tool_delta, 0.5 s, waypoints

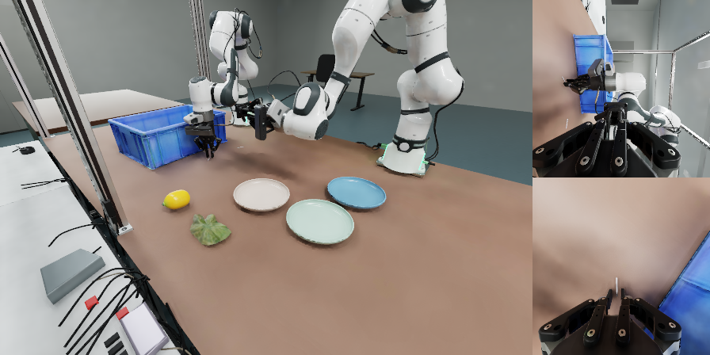R -281 464 1051, 1 100 1, -99 1 14, 22. L -85 230 954, -75 -1 66, 0 -100 0, 18. Camera 479, 0 49 87, 100 0 0

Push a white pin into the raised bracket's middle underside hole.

R504500505500501500492 L499501500500500500482
